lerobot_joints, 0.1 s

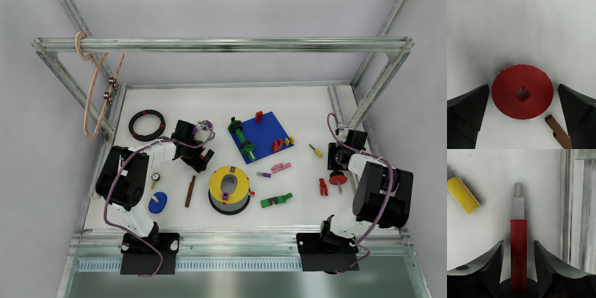R joints -19 87 37 -5 -4 -12, 306 -404 24, 56 -11 -82, -11 -99 6, 38. L joints -20 99 53 -15 12 21, 335 154 24, 35 -36 -86, -71 -71 1, 85. Camera -167 16 969, 51 3 -86, -1 -100 -4
{"right_j1.pos": -18.6, "right_j2.pos": 86.9, "right_j3.pos": 36.7, "right_j4.pos": -5.2, "right_j5.pos": -3.8, "right_j6.pos": -12.4, "right_grip.pos": 42, "left_j1.pos": -20.1, "left_j2.pos": 99.3, "left_j3.pos": 53.3, "left_j4.pos": -15.0, "left_j5.pos": 12.3, "left_j6.pos": 20.6, "left_grip.pos": 94}

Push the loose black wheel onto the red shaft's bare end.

{"right_j1.pos": -18.6, "right_j2.pos": 87.1, "right_j3.pos": 36.6, "right_j4.pos": -5.1, "right_j5.pos": -3.3, "right_j6.pos": -12.6, "right_grip.pos": 42, "left_j1.pos": -20.2, "left_j2.pos": 99.8, "left_j3.pos": 53.3, "left_j4.pos": -14.5, "left_j5.pos": 11.6, "left_j6.pos": 19.9, "left_grip.pos": 95}
